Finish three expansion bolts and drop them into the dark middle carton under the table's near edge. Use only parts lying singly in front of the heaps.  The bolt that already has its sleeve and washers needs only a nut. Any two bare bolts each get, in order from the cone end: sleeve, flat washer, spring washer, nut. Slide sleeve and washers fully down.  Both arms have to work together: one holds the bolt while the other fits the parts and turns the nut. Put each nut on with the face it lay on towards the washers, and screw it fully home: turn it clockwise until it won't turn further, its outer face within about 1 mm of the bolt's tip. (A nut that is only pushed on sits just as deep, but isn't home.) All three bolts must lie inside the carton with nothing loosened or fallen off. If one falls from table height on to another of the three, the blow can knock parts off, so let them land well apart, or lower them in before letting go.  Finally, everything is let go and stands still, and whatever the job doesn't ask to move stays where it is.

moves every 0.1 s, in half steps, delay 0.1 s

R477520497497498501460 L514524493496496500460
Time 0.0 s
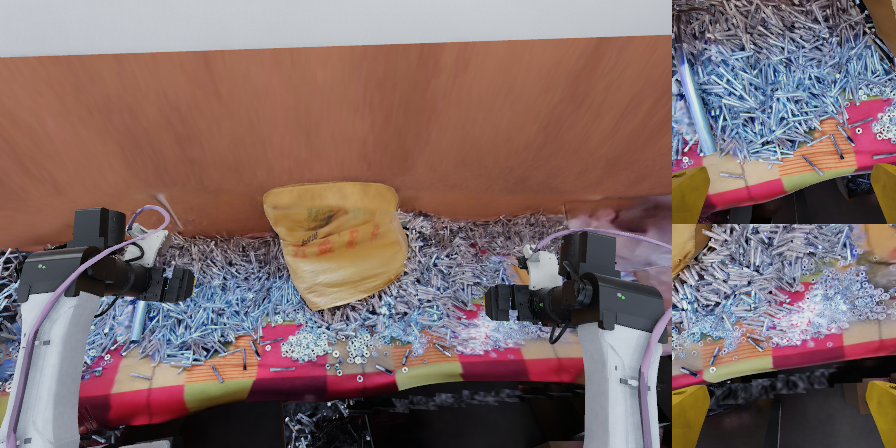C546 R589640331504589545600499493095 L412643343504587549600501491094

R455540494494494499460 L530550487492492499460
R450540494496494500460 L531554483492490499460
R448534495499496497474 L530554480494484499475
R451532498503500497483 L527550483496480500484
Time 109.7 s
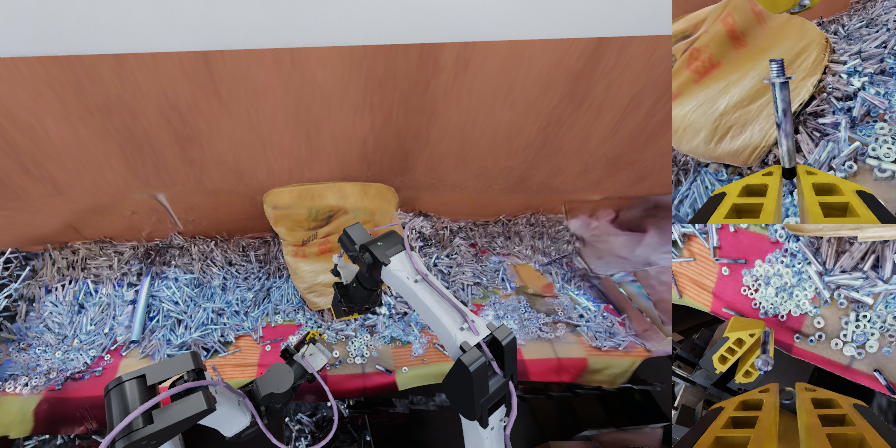C546 R503673342463592488587539531010 L492690340548515586575544451007

R473496497501510513491
R476498496501510513491
R480496496502508512491
R480492500502504510491
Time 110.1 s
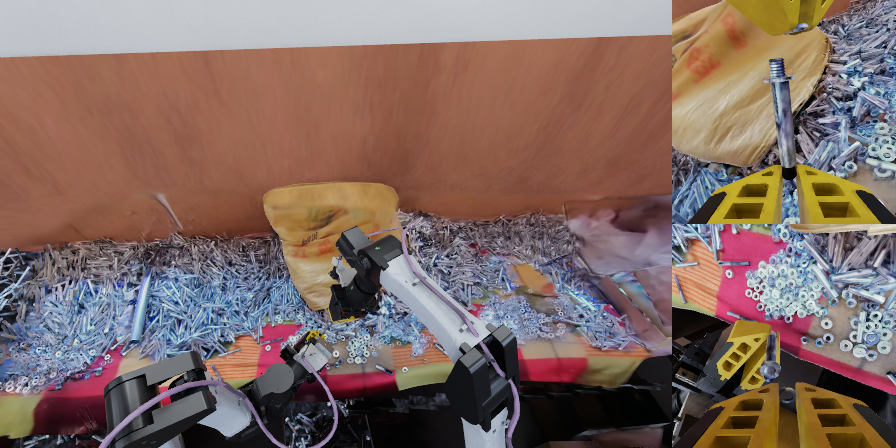C546 R501674341461591488587541527010 L492690340548515586575544451007

R482490501503502508491
R484490502503502508491
R486490503503502508491
R486490503503502508491
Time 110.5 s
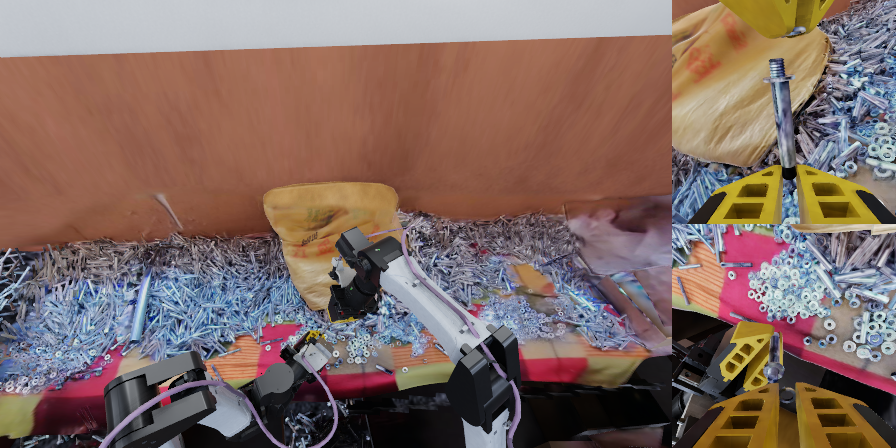C546 R501674341460591489587542526010 L492690340548515586575544451007

R488492502504502506491
R494494499
R496498498
hold
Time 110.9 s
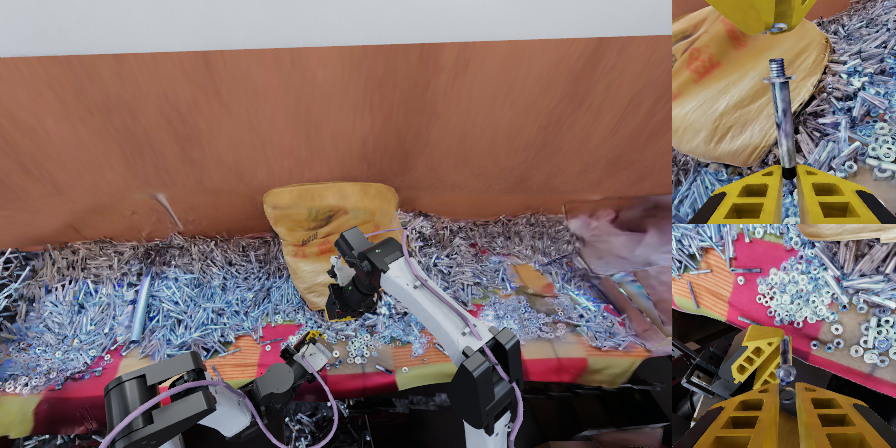C546 R499673341457590491586544526010 L492690340548515586575544451007

R500504500
R503504499
R503504499
hold
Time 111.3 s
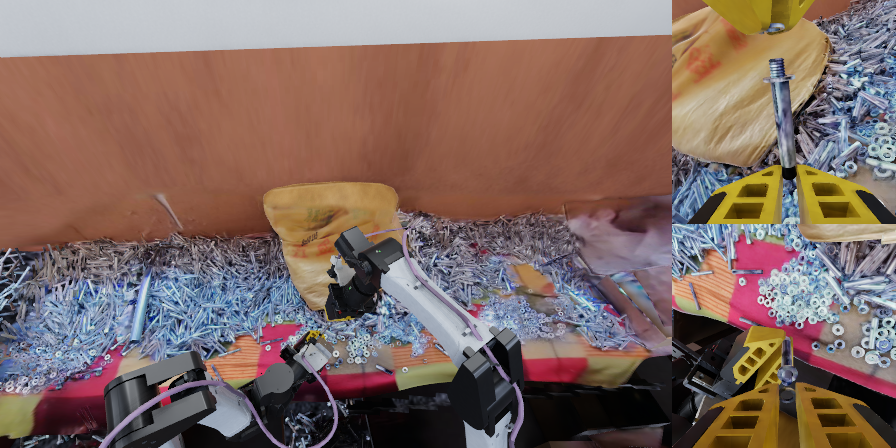C546 R499673341457590491586544526010 L492690340548515586575544451007

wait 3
R497504501
R494510499
R492514499
R492516499
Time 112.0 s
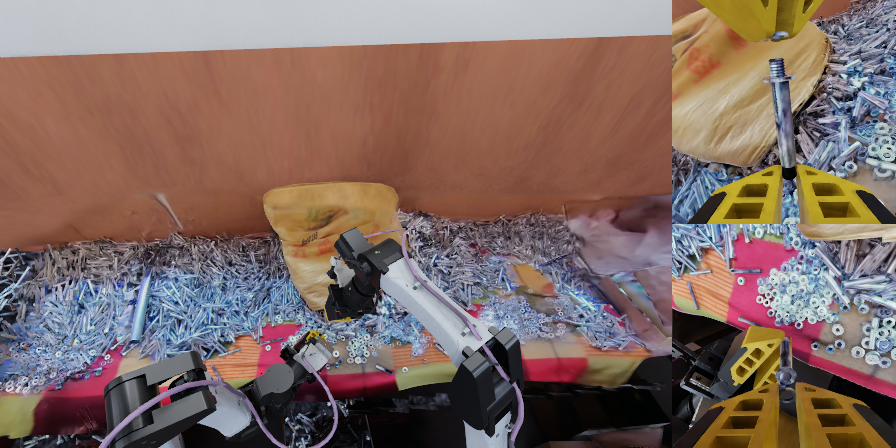C546 R499674341457590491586544526010 L492690340548515586575544451007

R491514501
R494508504
R496504505
R497502503
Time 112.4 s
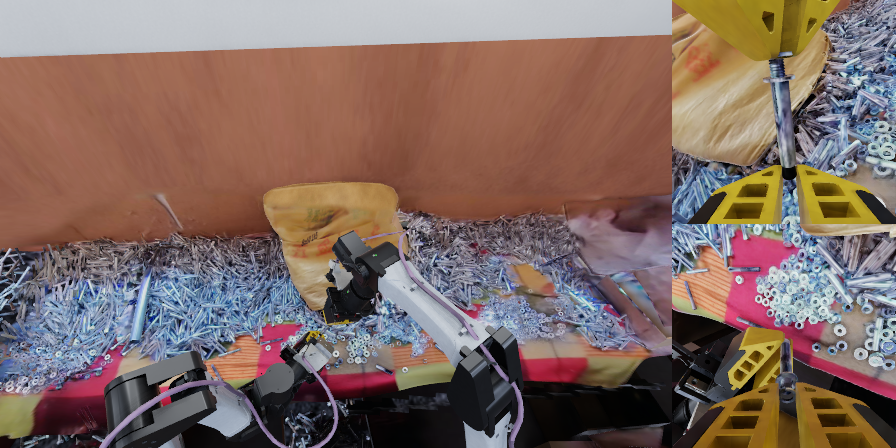C546 R498676341457590490586544526010 L492691339548515586575544451007

R497504501
R499504502
hold
hold
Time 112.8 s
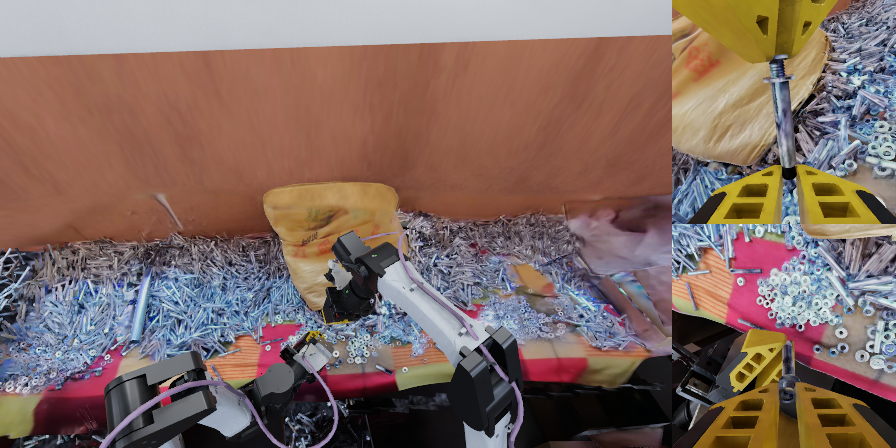C546 R497676341456590491586544526010 L492691339548515586575544451007

hold
R500504504
R503508508
R503506508
R502506505
R500506504
R501506503
R501506503
R499506502
R499504502
R501504503
R502504501
R502504501
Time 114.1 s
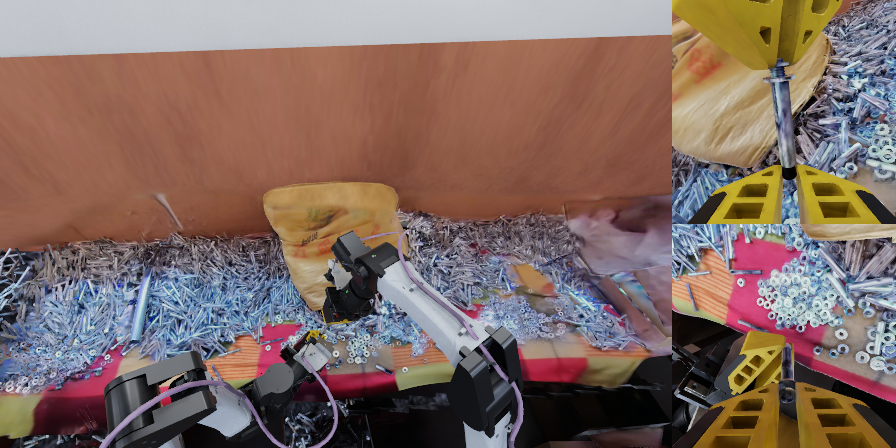C546 R497676341456590491586544526010 L492690340548514586575544451007

R502504501
R502504501
R502504501
R502504501
R502504501
hold
hold
R502504501498500499514
R502504501498500499513
R502504501498500499511
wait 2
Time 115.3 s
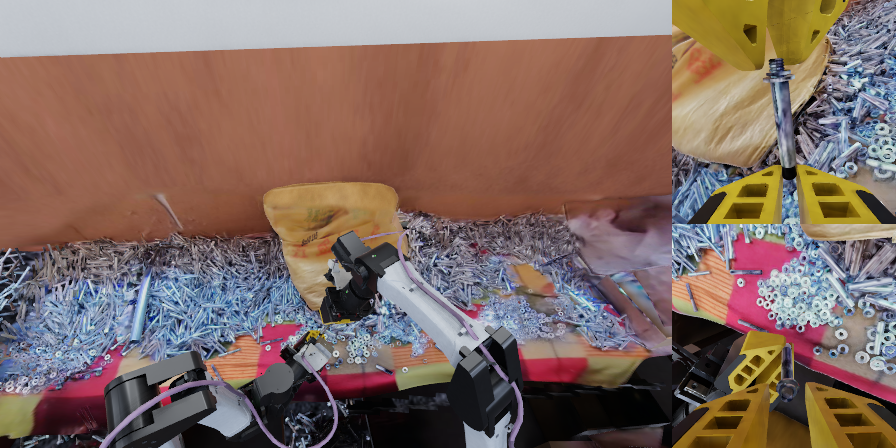C546 R497676341456590491586544526021 L492690340548515586575544451007

hold
hold
hold
R504486500
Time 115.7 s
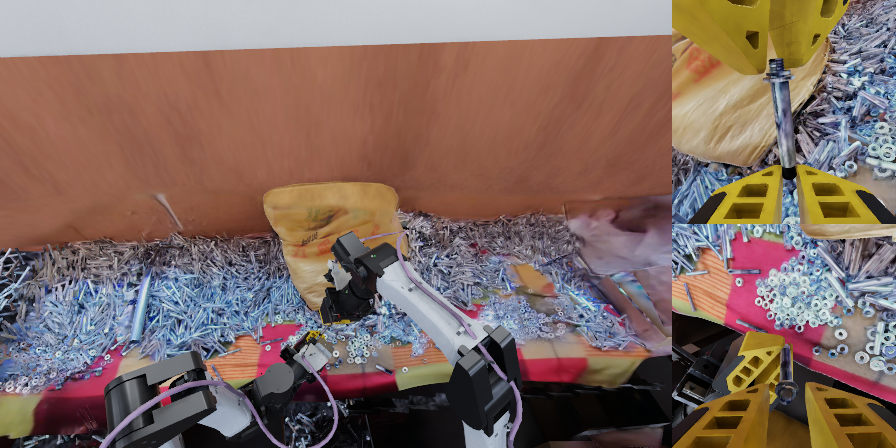C546 R497677341457590491586544526021 L492690340548515586575544451007

R511476500
R514470488503490499500 L486500507500496500493
R518468479507480499500 L474500515500492500493
R518484468511468496500 L449500533500484500493
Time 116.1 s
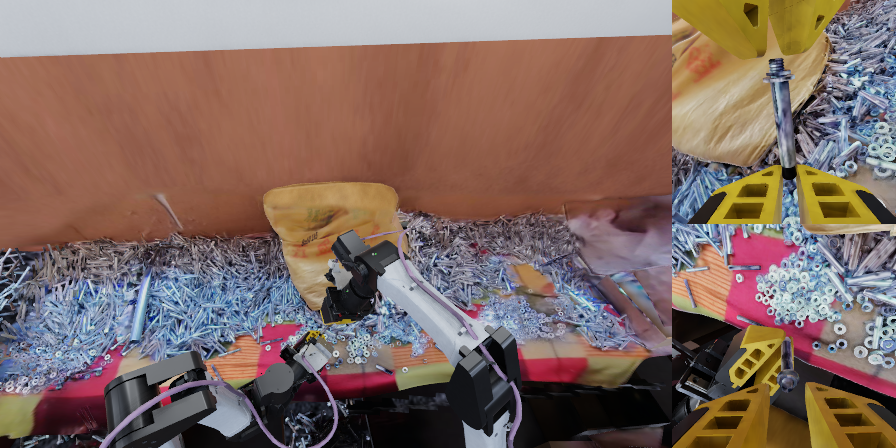C546 R498675340458590489586543527021 L492691340548515587575544451007

R516494463513460495500 L427500543500476500493
R513494469514464497500 L435500535500480500493
R506512470515460496500 L433498534500480500493
R497526472517456496500 L430498537500478500493
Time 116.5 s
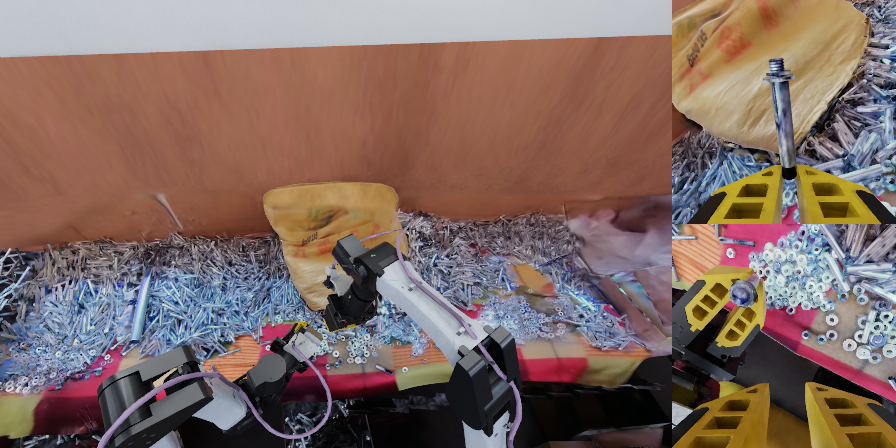C546 R500678337463592485583540540021 L483691346538515591580544459007

R492524479518460499500 L434498533500478500493
R487534484520458500500 L431500534500478500493
R482544490520456498500 L429504535500476500493
R485536494520462500500 L435504529500480500493
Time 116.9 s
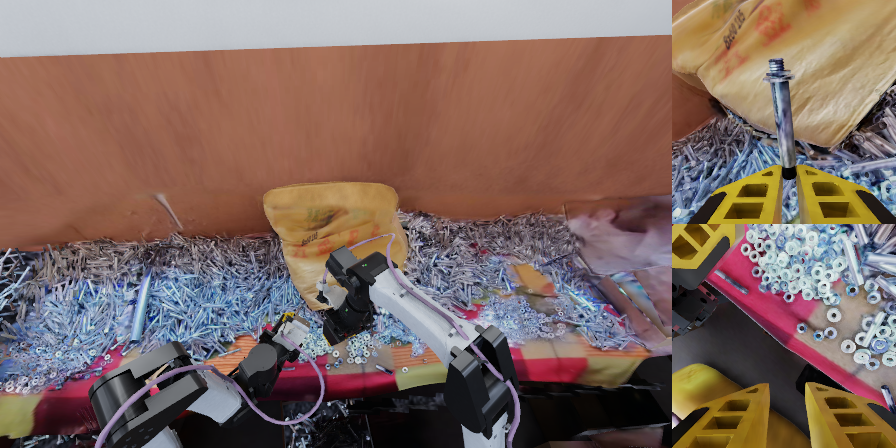C546 R499684332469593482575536556021 L473690353528515595584544469007

R482548492518458499500 L435504531500480500493
R482564492517454496500 L432504532500478500493
R480580491518448494500 L425502538500476500493
R478580491518446493500 L433502534500478500493
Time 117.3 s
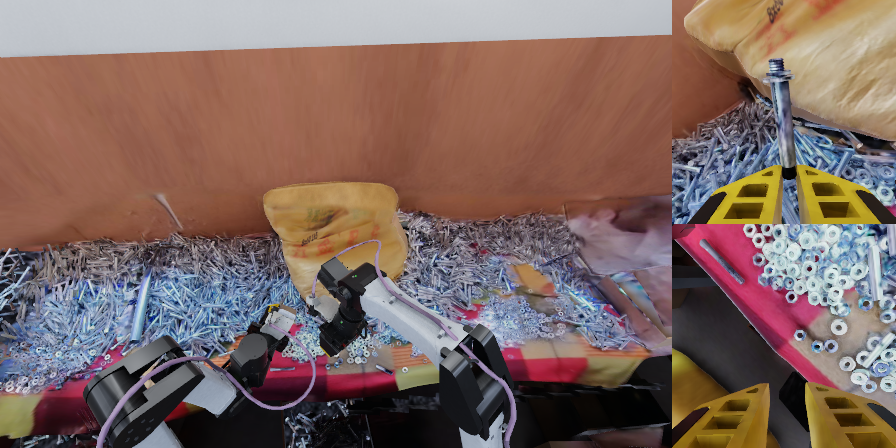C546 R497692330475595482563531571021 L463690359516515598587544479007

R485556496517458496500 L457502525500486500493
R488544502517456496500 L470502520500490500493
R493536506517456496500 L475504518500492500493
R496532505514462497500 L478506515499492502493
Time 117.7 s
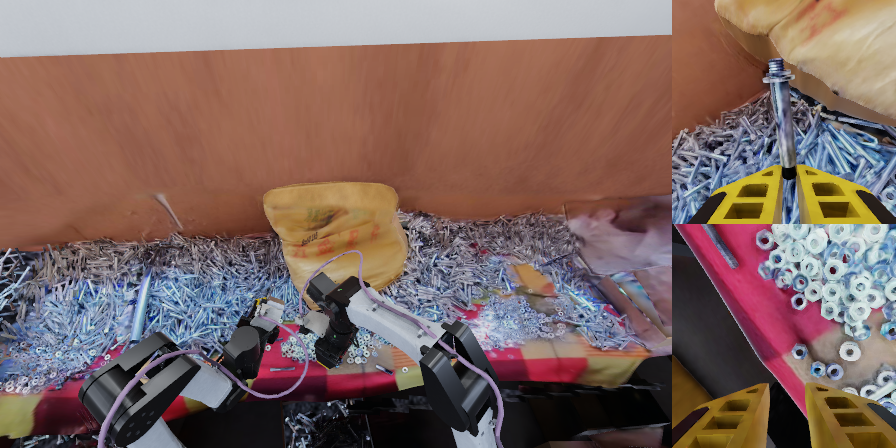C546 R495701328482597482547524585021 L455689363507514599589544487007

R497532501512464497500 L482508512497494501493
R499526502510466498500 L487506510
R500526500511468496500 L488508508
R499528497509470495500 L490506509497496501493
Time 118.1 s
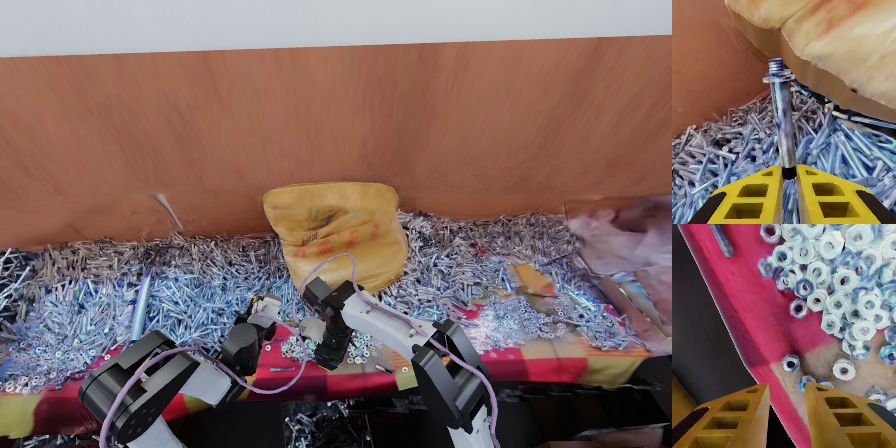C546 R495705328486598485533519592021 L452690364504514599589544490007

R499520497506476496500 L493506506
R499518497505478498500 L493506506
R501520498506478496500 L491506507
R499522497506476496500 L489506506500496500493
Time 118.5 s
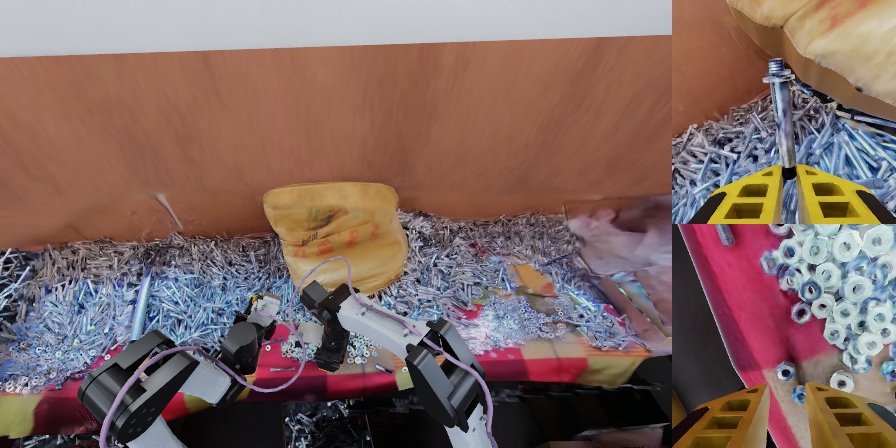C546 R495708328489598486524516596022 L452690365503515599589544490007

R500518496503480497500 L491506505
R501514494503486499500 L496506505
R501508494501492498500 L496504505
R500506496501494498500 L496502505
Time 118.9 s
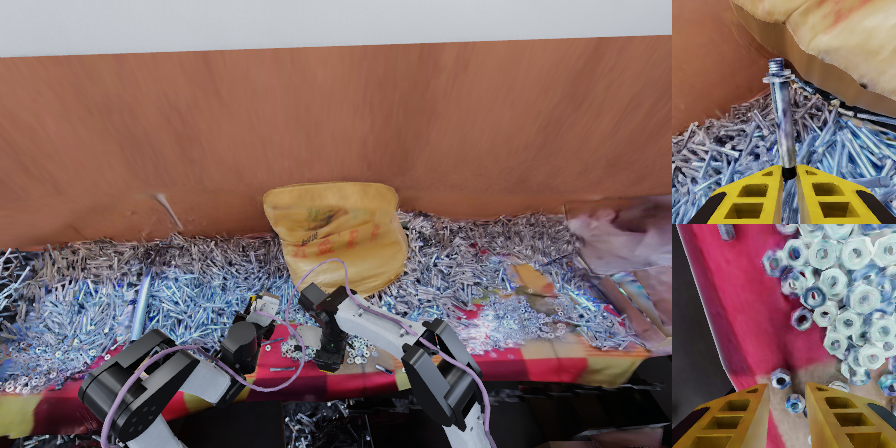C546 R495710328491599488517514598022 L451690365503515599589544491007

R500504496 L497500503
R498502495 L497498503
R498502495 L499496502
R500502496
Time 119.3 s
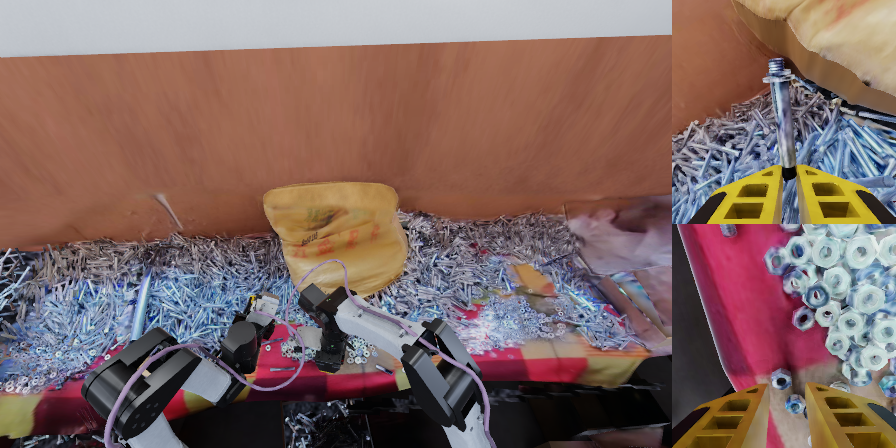C546 R495710328491599488516513598022 L451691365502515599589544491007

hold
hold
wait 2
R502508496
R500512496
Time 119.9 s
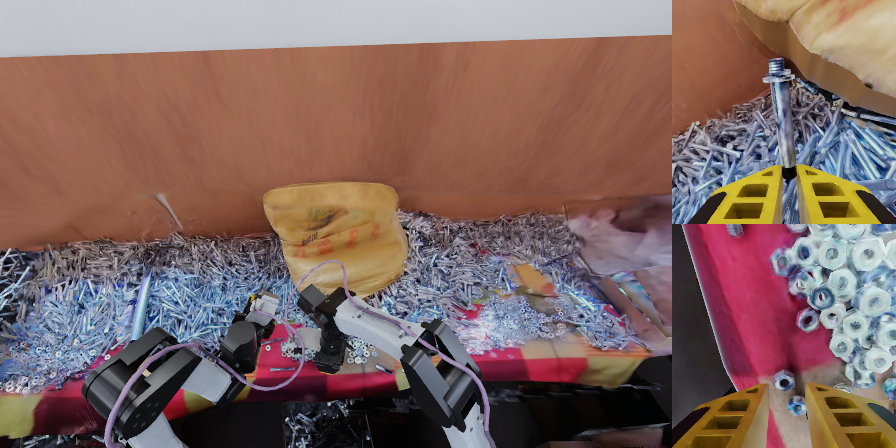C546 R495710327492599488515513598022 L451690366502515599590544492007

R498514495
R494514498
R494514499
R495510502
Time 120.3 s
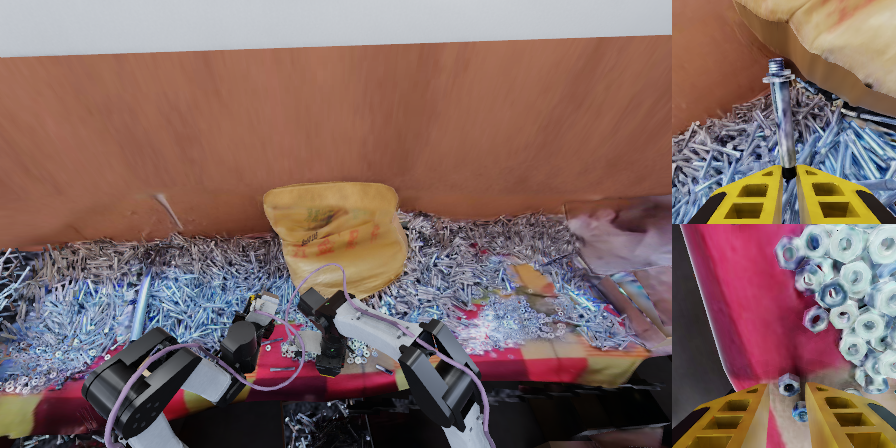C546 R495713326492599487514514598022 L451690366502515599590544492007

R497506503
R497500503
hold
hold
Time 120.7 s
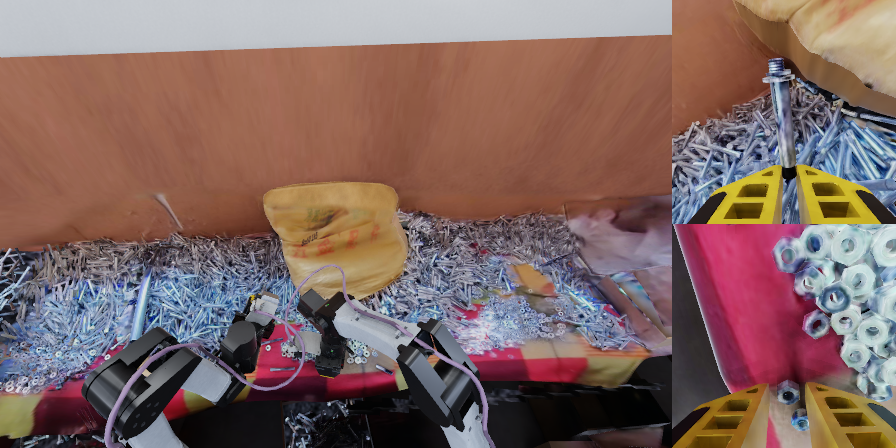C546 R495714327492599487514514598022 L451690366502515599590544492007

hold
R497500501501502503478
R497500501502502501478
R498500499500502500489
R501500498500502500489
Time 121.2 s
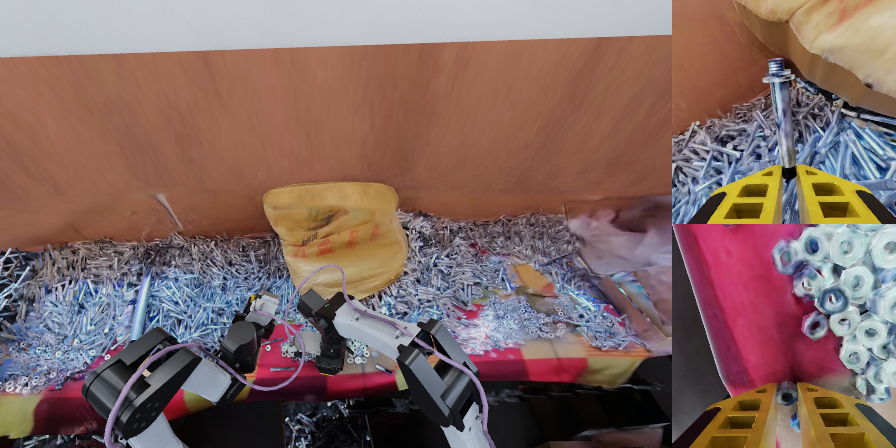C546 R495714327492599488514513598012 L451690366502515599590544492007

R501498498500502500489
hold
hold
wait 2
R501494498
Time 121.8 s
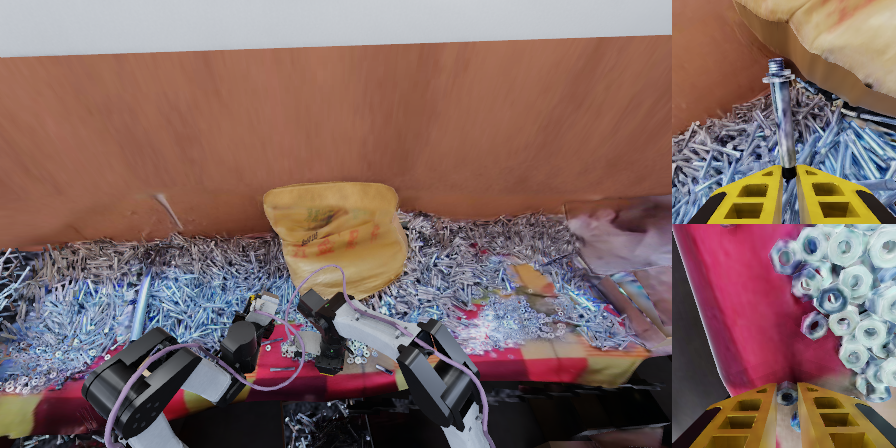C546 R494714327492599488515513598012 L451690366502515599590544492007

R500490500
R500468500501494503490
R500446500503490503490
R497416501507476509490
R494386504513464516490
R490394509514468517490
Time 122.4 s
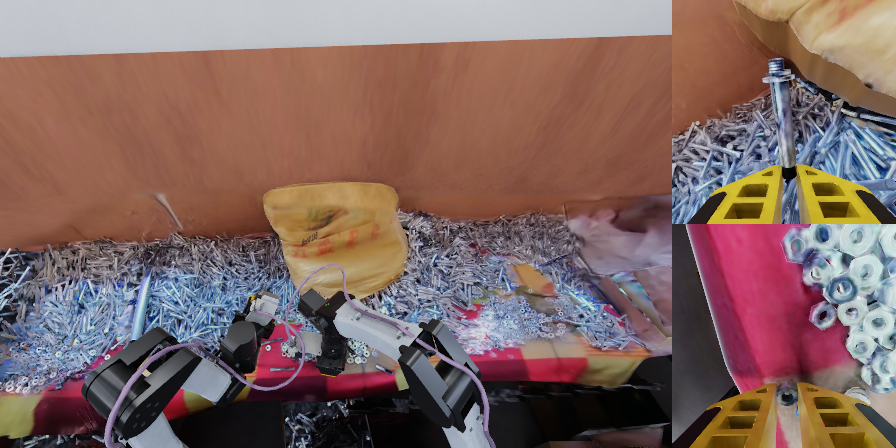C546 R495711326493599487511514598012 L451690366502515599590544492007

R491388507516462520490 L512500492500504500493
R495392502516458520490 L524500484500508500493
R497414501511464515490 L524500484500508500493
R497406503512462518490 L543500471500514500493
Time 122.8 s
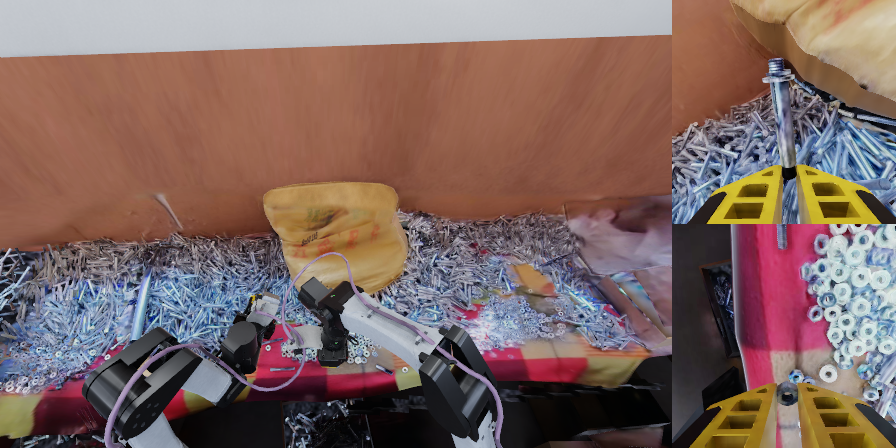C546 R495699326488599492495507600012 L452690365504515599589544490007

R498400506513460521490 L557500459500520500493
R496408505511462520490 L553500457500520500493
R505408513513460521490 L554498456500520500493
R513412525513460521490 L556496455500522500493
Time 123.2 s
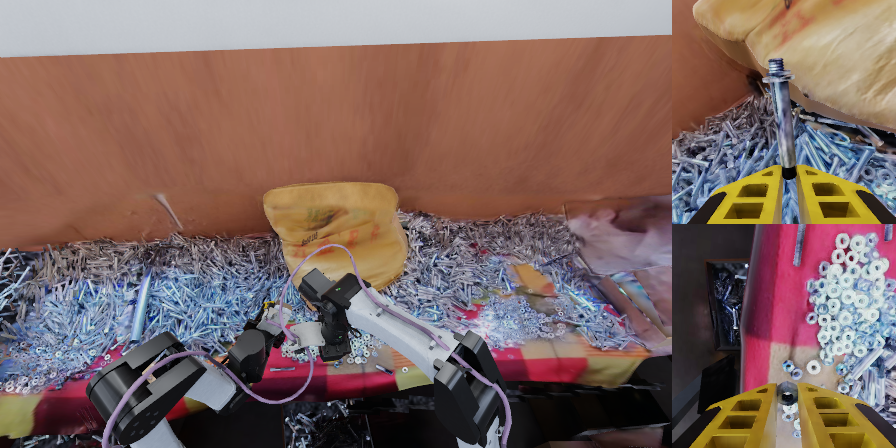C546 R494690326483598495478502597012 L461691360514515598588544480007

R517422527511464520490 L553496457500520500493
R522422535513460521490 L557500453500522500493
R525420539514454523490 L560502452500522500493
R521428533513460521490 L549502456500518500493
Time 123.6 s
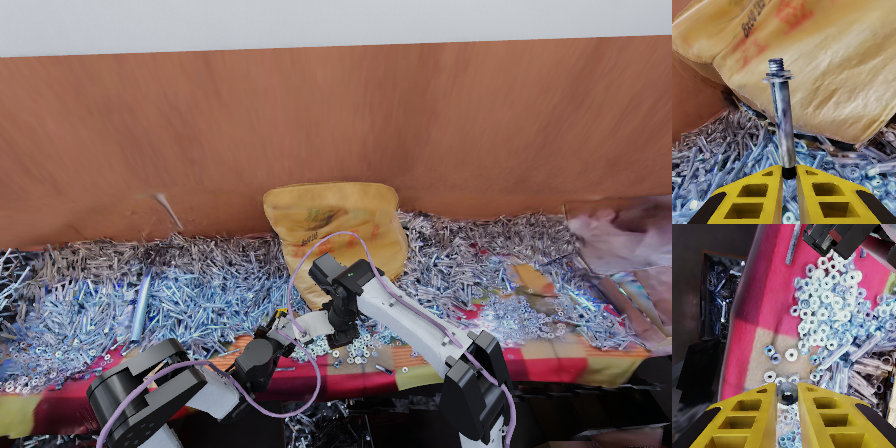C546 R497683331478598496463495593012 L472690354526515595585544470007

R525428537514456523490 L552502455500520500493
R525436533513454521490 L550502458500518500493
R519442526509458519490 L541502465500514500493
R511458520510460517490 L539502469500514500493
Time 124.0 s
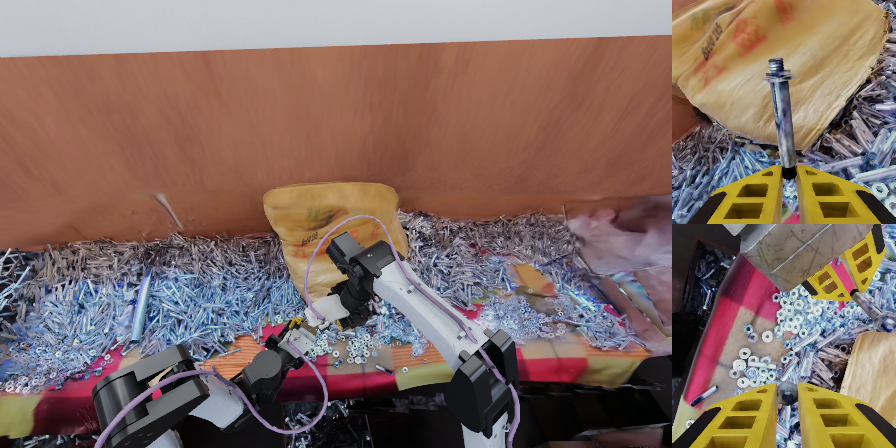C546 R502674338470595499448485584012 L481690347537515592581544460007

R501480507504460515490 L533502475500510500493
R497490501503462514490 L534502477500510500493
R495488502503468514490 L529502482500510500493
R491488501506470516490 L520504489499506502493
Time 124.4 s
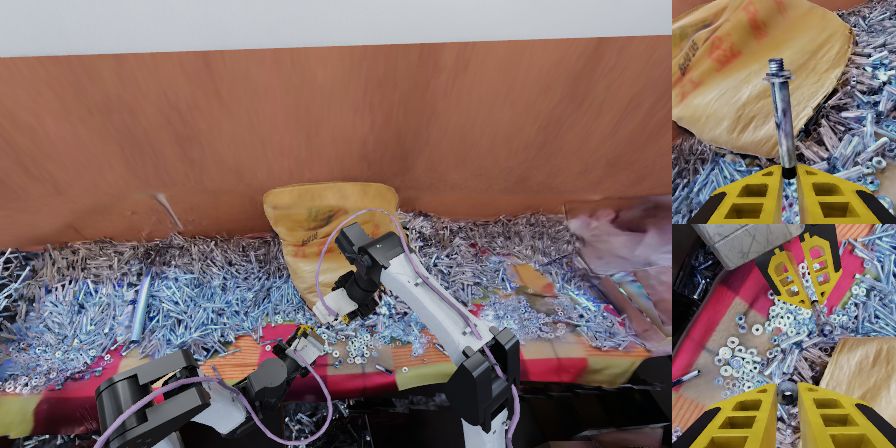C546 R504672340466594497436479574012 L487690343544514589578543455007

R486490496506472516490 L515506491
R481494494506472516490 L515506489499504502493
R482496492506472516490 L515506491
R483490495507478514490 L511506494499504502493
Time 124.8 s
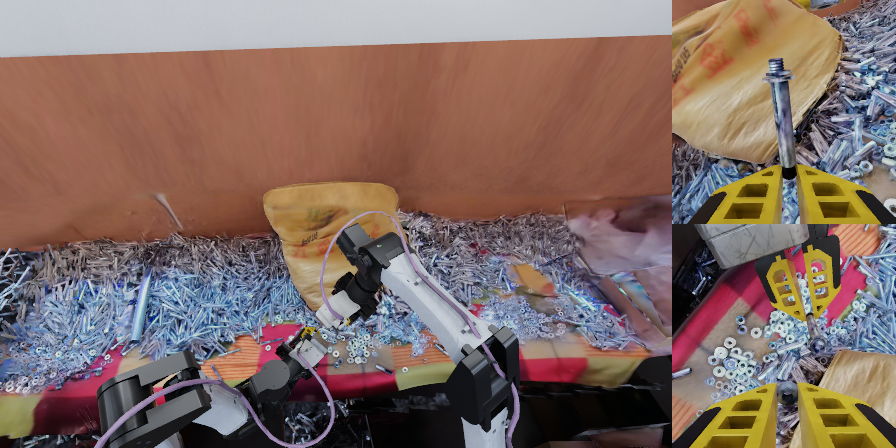C546 R503673339464593494429476566012 L489689341546514588577543453007

R483490495509478515490 L511506494
R481488494508478517490 L515506491499504502493
R483484493507482514490 L515508491
R485476496507486514490 L509508495
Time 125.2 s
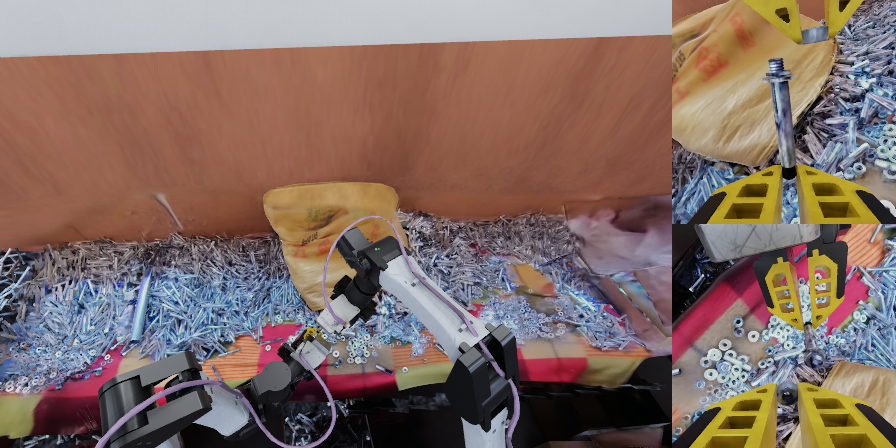C546 R502675338462592493424474560012 L491689340547514587576543452007

R486472496507490514490 L503508497
R491472496505492513490 L503506499
R492472494504492511490 L503506499
R492468494504494511490 L503506499
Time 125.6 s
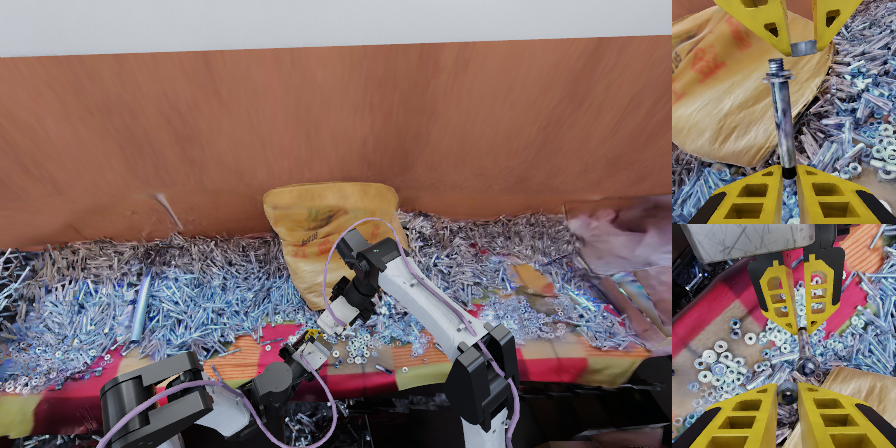C546 R502676338461592492423472558012 L491690340548514587576543451007

R493470497504496511490 L503506499
R494474499505498509490 L503504499
R497480503504498506490
R498490504
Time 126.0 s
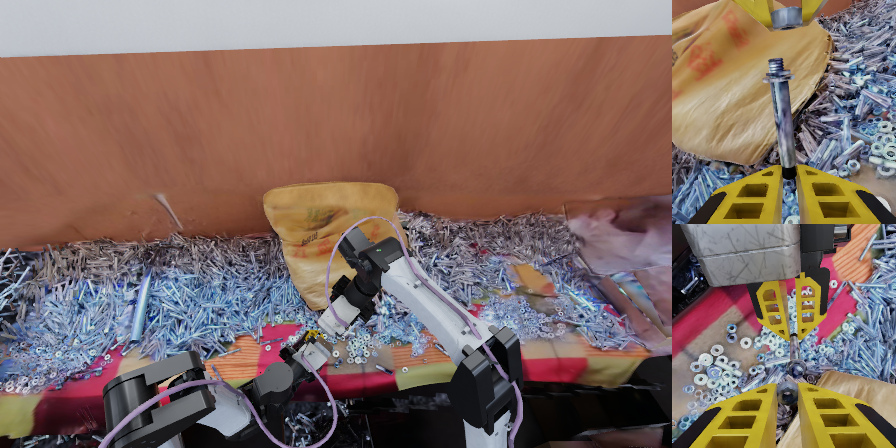C546 R501673337457590493423468555012 L491691340548515587575544451007

hold
R504506502
R504508502
R502508501
R502508501
R502508501
R502508501
R500506500
R500506500
R502506501
R502506501
R497514501
R494520499
R496520500
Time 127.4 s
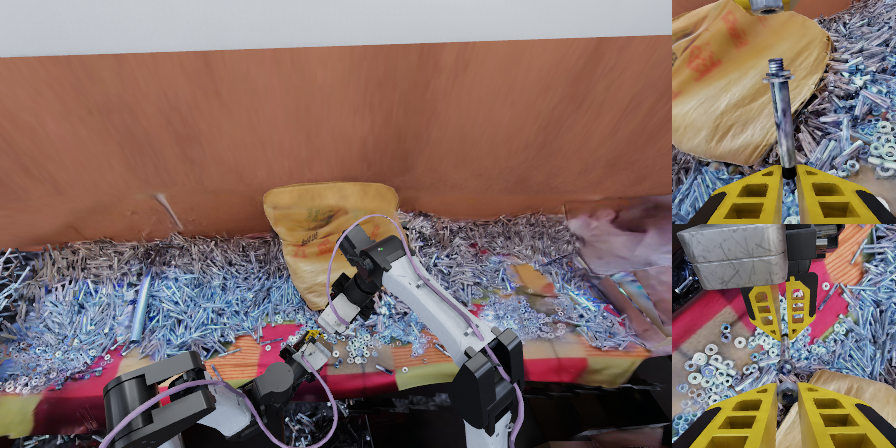C546 R500672338456589493423466554012 L492691340548515587575544451007

R495522502
R493522501
R491524501
R490526498
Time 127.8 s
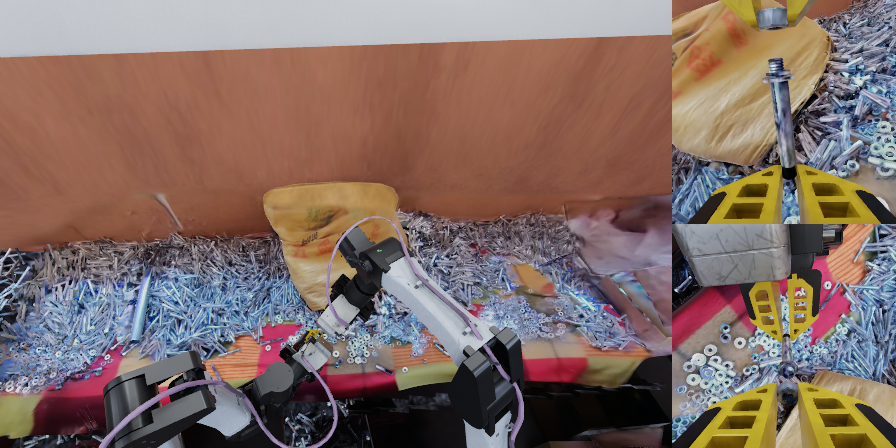C546 R500673338456589493423466554012 L492691340548515587575544451007

R489524500
R491522501
R494518499
R496514500
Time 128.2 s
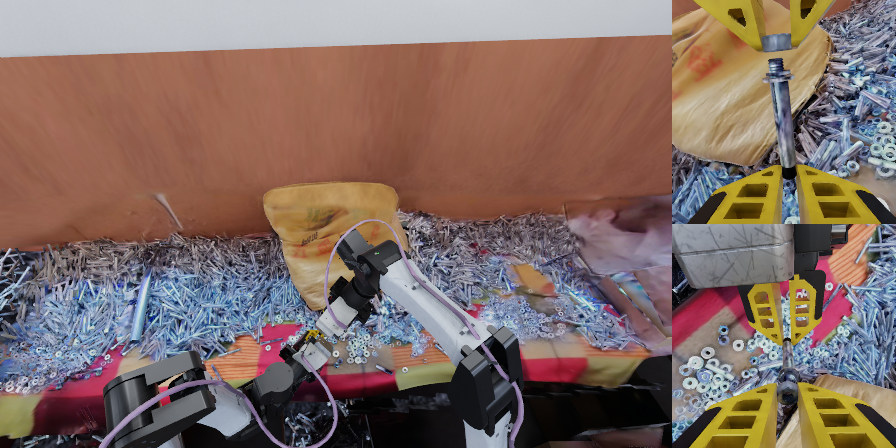C546 R499675338455589494423466554012 L492690340548515587575544451007

R496514498
R496516498
R496516498
R499514497
R500510500
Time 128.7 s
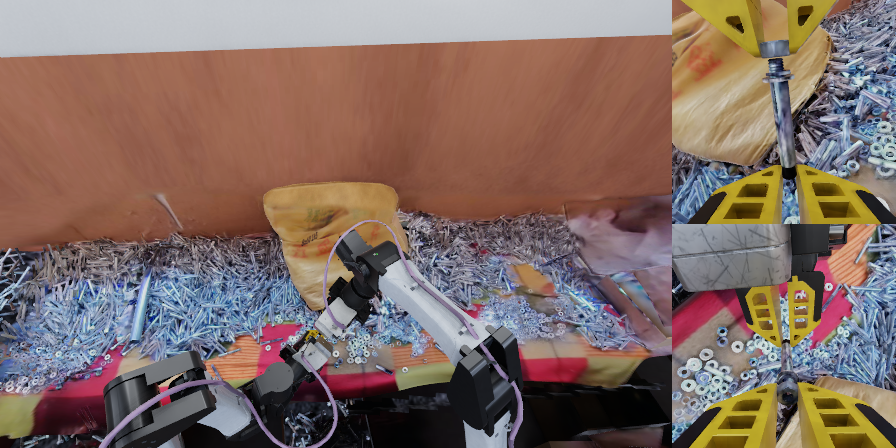C546 R499676338456589493423466554012 L492691340548515587575544451007

R502506501
R504504502
R504504502
R504502502
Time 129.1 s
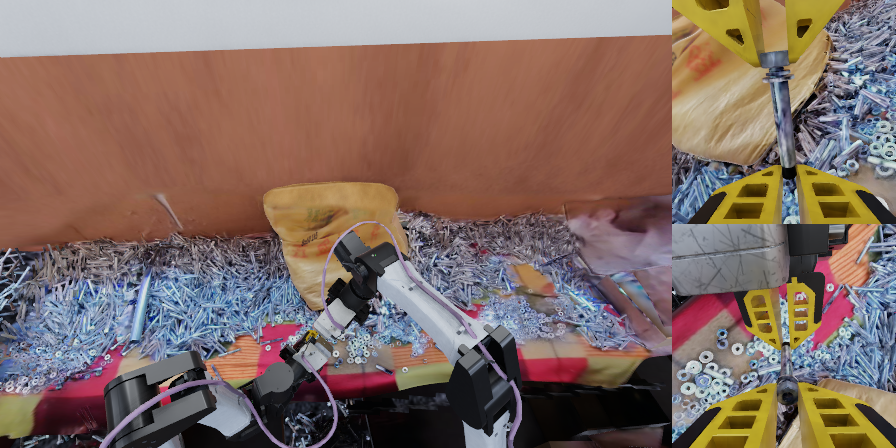C546 R498676337456589493423466555012 L492691340548515587575544451007

R504502502
R504504502
R504502502
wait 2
R500506500
R497512501
R497512501483536495490
R498508499464572493490 L500494500
R500506500448600489490 L502492501
R500504500439614489490 L500490500
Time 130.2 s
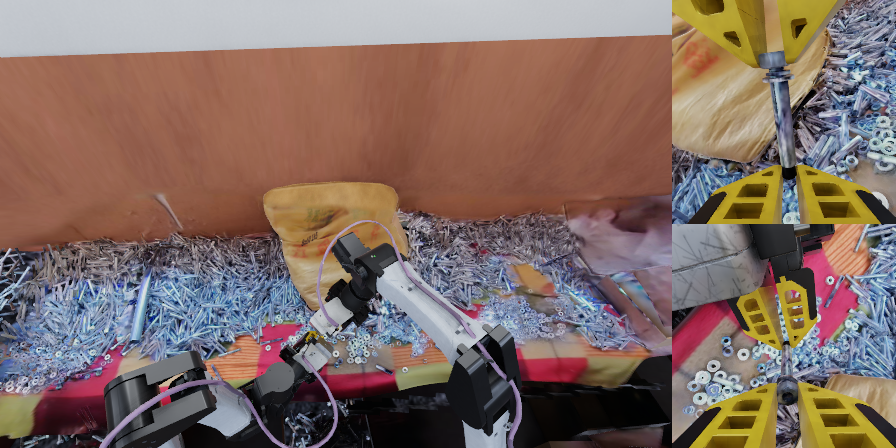C546 R498677338456590493434474570012 L491692340547517586574545450007

R500504500437622488490 L502490501
R500504500436626488490 L502490501
R500504500433628489490 L502490501
R500504500431630488490 L500490500
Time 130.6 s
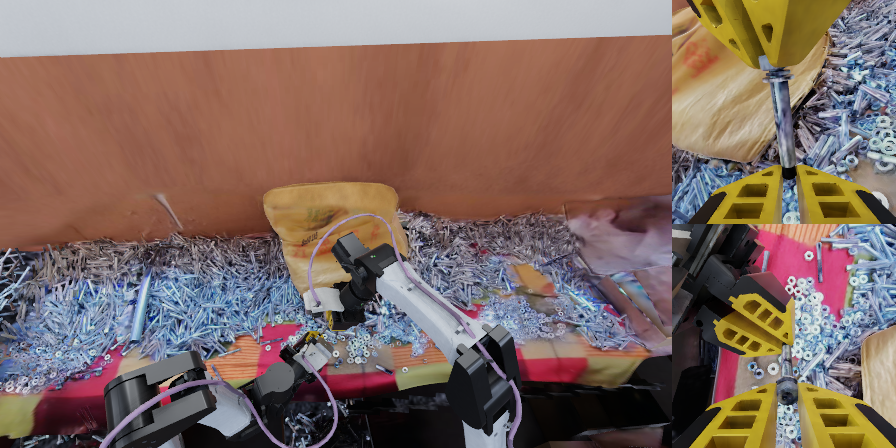C546 R497677338457590492483501599012 L491692340547517586574545450007

R501504498450594490490 L500492500
R501504498468560493490 L500494500
R501504498485530496490 L500494500
R500504500490518498490 L500494500
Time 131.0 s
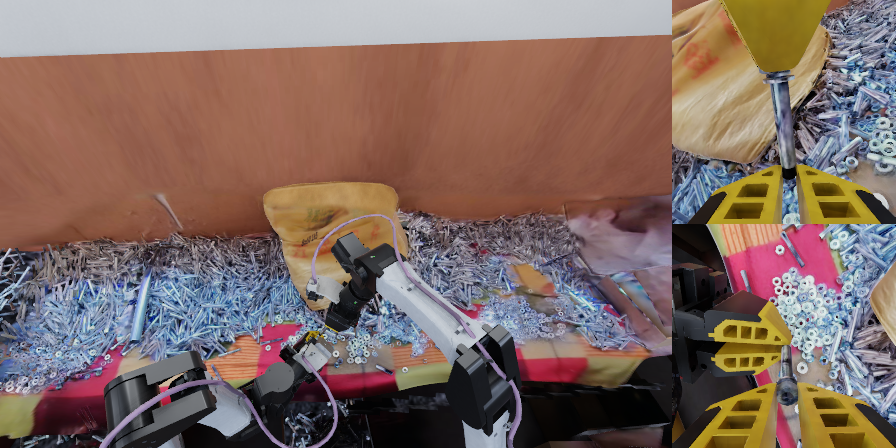C546 R496677339457590491526522594012 L492691340548516586575544450007

R501504498494510498490 L500494500
R501504498496506498490 L500494500
L500494500
L500494500
